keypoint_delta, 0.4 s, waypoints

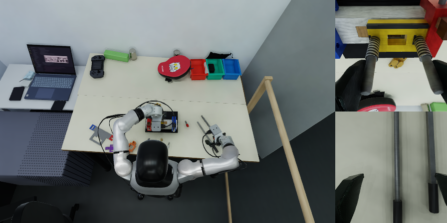R 293 1072 397, -21 88 43, 89 -1 46, 81. L -37 990 494, 0 97 26, -100 0 1, 70. Camera 1126, 2 88 48, 100 -2 0

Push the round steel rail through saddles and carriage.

R499516505535498516461500479 L500500500541500499459500500
